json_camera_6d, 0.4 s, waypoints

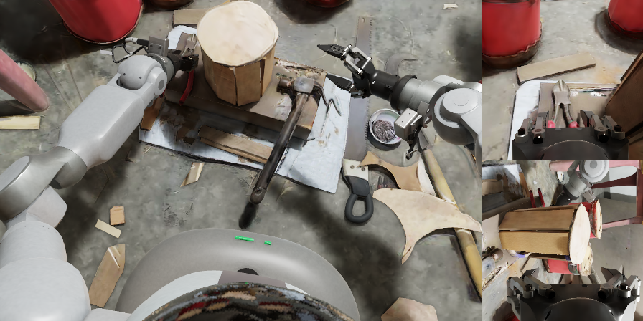R 173 -206 963, -72 -44 54, -33 -47 -82, 95. L -144 -289 1253, 23 -38 90, 96 26 -14, 49. Camera 1265, 0 -24 -97
{"right": {"position": [0.173, -0.206, 0.963], "rotation": [-0.609, 0.770, -0.190, -0.332, -0.465, -0.821], "gripper": 0.095}, "left": {"position": [-0.144, -0.289, 1.253], "rotation": [0.176, -0.888, -0.425, 0.957, 0.256, -0.137], "gripper": 0.049}}

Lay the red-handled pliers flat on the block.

{"right": {"position": [0.173, -0.206, 0.964], "rotation": [-0.601, 0.776, -0.195, -0.327, -0.460, -0.826], "gripper": 0.096}, "left": {"position": [-0.146, -0.292, 1.240], "rotation": [0.178, -0.888, -0.424, 0.957, 0.256, -0.134], "gripper": 0.049}}
